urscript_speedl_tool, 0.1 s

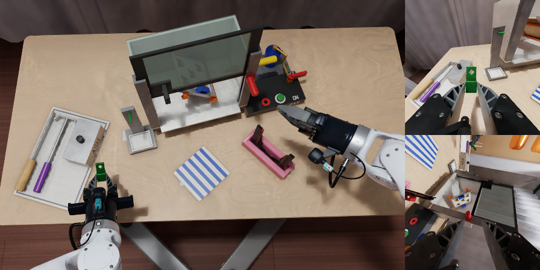R 178 737 308, -83 17 53, -26 -96 -10, 33. L -247 874 184, -23 50 83, 97 16 16, 22. Camera 990, 0 95 32, 100 0 0

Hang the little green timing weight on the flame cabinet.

speedl(in_tool([0.000, 0.000, 0.000, 0.00, 0.00, 0.00]), a=5) # right
rq_move(152) # right
speedl(in_tool([0.155, 0.176, 0.058, 0.13, 1.20, -0.39]), a=5) # left
rq_move(220) # left
